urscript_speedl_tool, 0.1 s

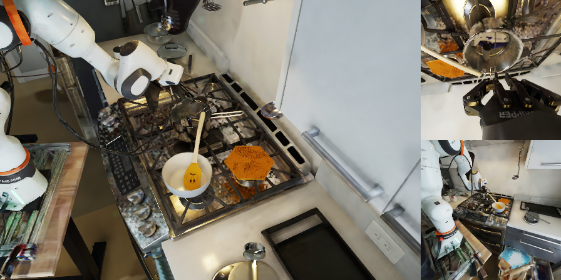R -75 769 989, 52 80 29, -33 -13 94, 27. Camera 978, 0 71 70, 100 0 0

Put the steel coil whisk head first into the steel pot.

speedl(in_tool([-0.067, 0.010, -0.134, 0.14, 0.61, 0.00]), a=5)
rq_move(178)
